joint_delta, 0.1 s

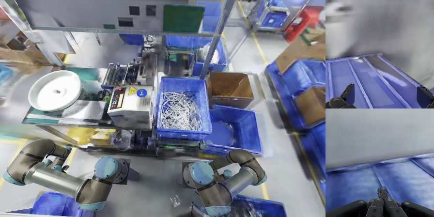R joints -154 -205 -85 19 58 129, -95 -699 140, -49 -23 -84, -11 -94 32, 0. L joints 166 -6 82 -135 -71 -101, -96 771 310, -43 -40 -81, -2 -89 45, 88. Camera -82 -46 1798, 48 2 -88, 5 -100 1

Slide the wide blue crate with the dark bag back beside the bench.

R477495503511499466500 L500500500500500500499
